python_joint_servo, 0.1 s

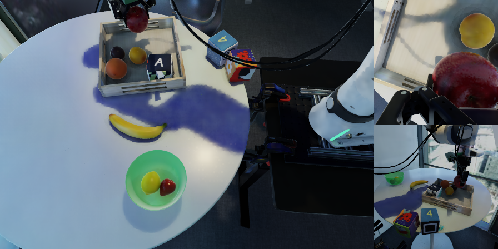R joints -14 35 -8 -86 4 122 33, 673 -243 123, 3 -1 -100, 81 58 1, 74. Camera 465 406 676, 2 -45 -89, -100 -7 1
arm.servo_j([-0.239, 0.609, -0.131, -1.509, 0.077, 2.134, 0.575])
arm.gripper.move(0.074)

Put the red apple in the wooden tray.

arm.servo_j([-0.254, 0.785, -0.140, -1.322, 0.110, 2.093, 0.669])
arm.gripper.move(0.054)
